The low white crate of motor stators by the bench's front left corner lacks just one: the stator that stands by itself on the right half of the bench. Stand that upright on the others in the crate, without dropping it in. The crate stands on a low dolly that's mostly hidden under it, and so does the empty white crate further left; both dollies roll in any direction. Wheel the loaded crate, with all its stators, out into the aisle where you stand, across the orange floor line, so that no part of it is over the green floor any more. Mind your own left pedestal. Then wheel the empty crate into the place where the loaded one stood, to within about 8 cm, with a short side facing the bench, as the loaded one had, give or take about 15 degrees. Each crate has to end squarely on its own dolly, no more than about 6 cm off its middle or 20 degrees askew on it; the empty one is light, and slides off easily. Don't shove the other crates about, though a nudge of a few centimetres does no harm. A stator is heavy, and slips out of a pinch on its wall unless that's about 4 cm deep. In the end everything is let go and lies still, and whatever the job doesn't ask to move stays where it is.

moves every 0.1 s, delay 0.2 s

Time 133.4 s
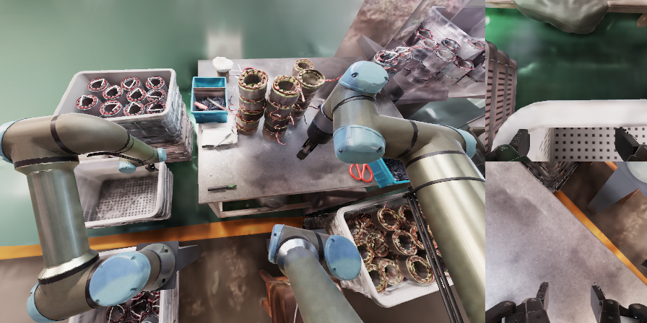C564 R566629318500600500435500424048 L374763363519598502513500401087

L517498505
L517499503
L518499504500500499500
L516498504
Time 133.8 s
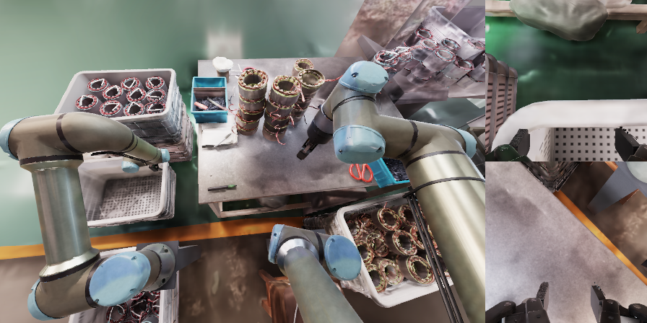C564 R566629318500600500435500424048 L380763364519598502512499401087

L516498504501501499500
L516499504
L517499505
L518499504500500499500
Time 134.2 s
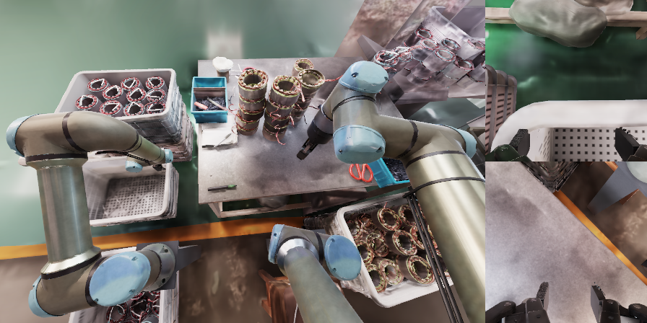C564 R566629318500600500435500424048 L385763365520598502512500401087

L518499503
L518499503
L518499504500501499500
L516499503
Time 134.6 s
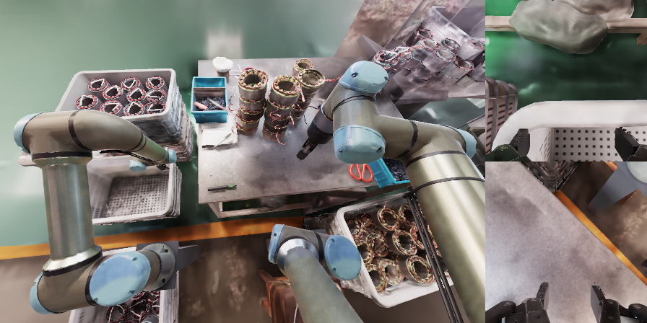C564 R566629318500600500435500424048 L391763367521598502512499401087

L516499503
L516500504500500499500
L517500504
L518500504
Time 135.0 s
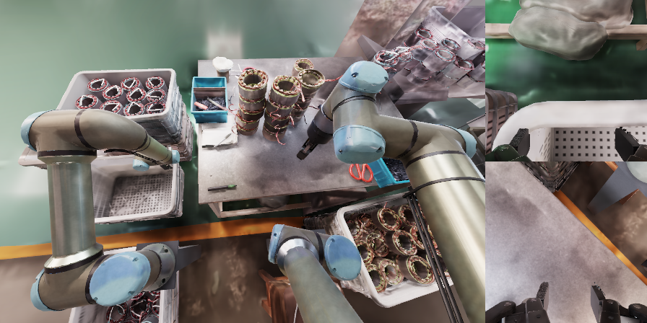C564 R566629318500600500435500424048 L397763368522598502511499401087

L518500504501500499500
L518500503
L517500502
L516500502500500499500
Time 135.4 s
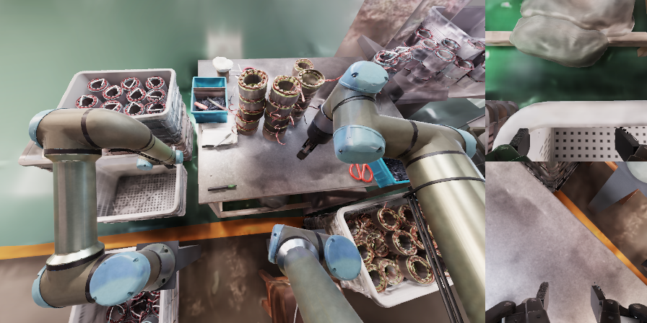C564 R566629318500600500435500424048 L402763369523597503511500401087

L516500503
L516500503
L518500504500500499500
L516500504
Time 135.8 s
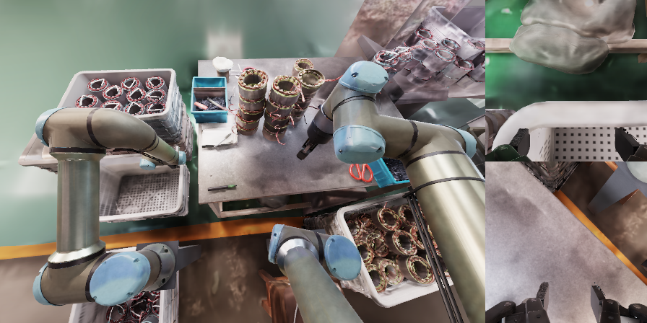C564 R566629318500600500435500424048 L408763370524597502511500401087

L514500503
L510499503
L508500502
L501500498
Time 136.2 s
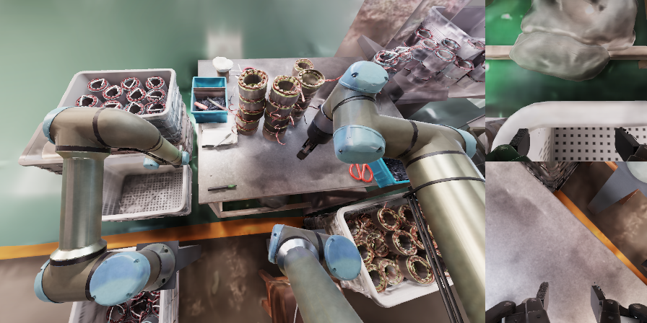C564 R566629318500600500435500424048 L413763371525597502510499401087

L496500495
L490491491
L488482490
L483465485
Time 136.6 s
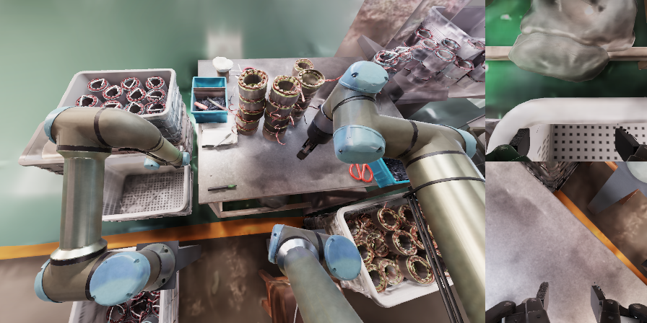C564 R566629318500600500435500424048 L412763370525597502511499401087

L478456481
L475450479
L476451480
L481462483
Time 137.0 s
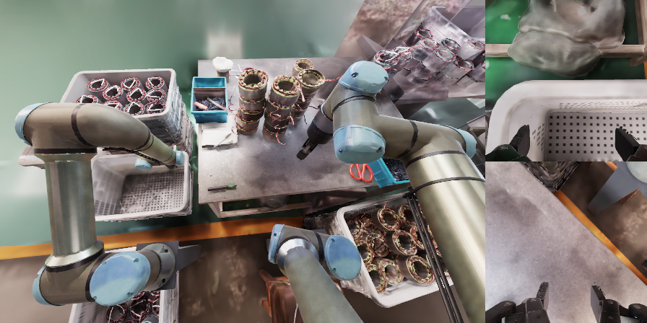C564 R566629318500600500435500424048 L404747363525597502511499401087

L486470487
L493485494
L497492498
hold
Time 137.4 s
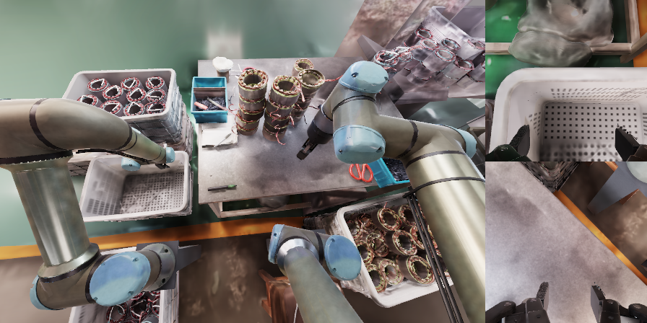C564 R566629318500600500435500424048 L399738359525597502511499401087

hold
hold
hold
hold
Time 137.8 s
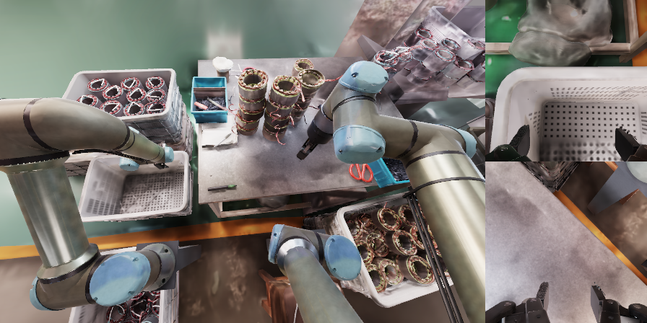C564 R566629318500600500435500424048 L399738359525597502511499401087

hold
hold
hold
hold
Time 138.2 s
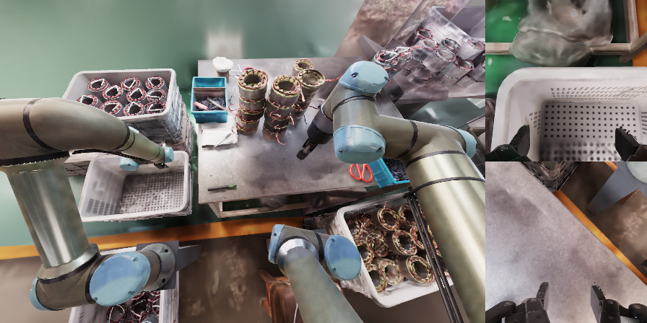C564 R566629318500600500435500424048 L399738359525597502511500401087

hold
hold
hold
hold
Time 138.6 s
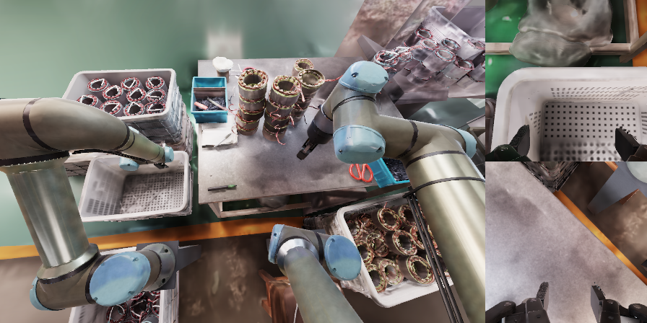C564 R566629318500600500435500424048 L399738359525597502511500401087

done
